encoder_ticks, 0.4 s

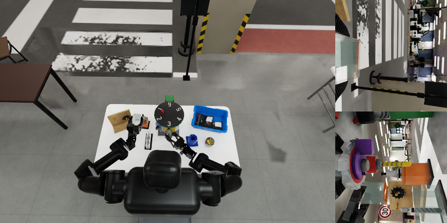R joints -24 -45 72 -95 143 30 12, 443 -23 203, 71 70 0, -70 71 1, 32. L joints -17 54 -48 -111 51 -4 41, 552 224 250, 98 -7 -18, -7 -100 0, 62. Camera -106 -16 1473, 51 0 -86, 2 -100 1
1773,1534,2865,971,3678,2387,2182,32,1855,2667,1502,788,2630,2000,2510,62

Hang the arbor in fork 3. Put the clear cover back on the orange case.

1773,1534,2865,971,3678,2387,2182,18,1804,2656,1536,760,2670,2086,2499,55
